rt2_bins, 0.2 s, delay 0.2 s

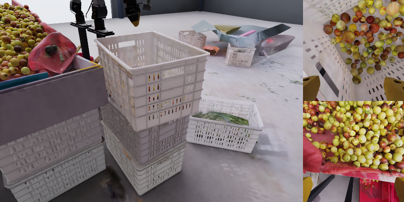R 269 -172 427, 47 2 -88, 4 -100 -1, 94. L -38 463 212, -13 23 -97, 69 72 8, 69. Camera 658 1315 405, -59 -61 -53, -73 69 2

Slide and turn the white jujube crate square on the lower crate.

0 128 128 128 128 128 128 0 113 123 129 123 122 159 64
